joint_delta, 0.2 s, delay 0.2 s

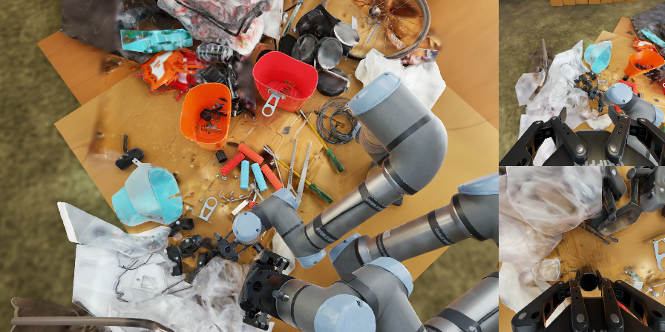R joints -36 -113 -112 -46 90 -6, 426 141 29, 0 -1 -100, 86 -51 0, 37. L joints -45 -53 -111 -85 70 43, 375 270 434, 49 0 -87, -4 -100 -2, 88. Camera 380 249 1213, 10 -29 -95, -95 -32 0

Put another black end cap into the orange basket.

R444585552382515444463
